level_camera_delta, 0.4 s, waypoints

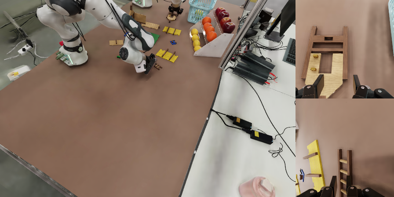R 98 828 907, 55 66 52, -47 75 -46, 18. L 327 795 1603, 18 82 54, 95 0 -31, 54. Camera 862, 5 82 58, 100 -6 0

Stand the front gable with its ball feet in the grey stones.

R476454491492488496530 L500500500499500500501
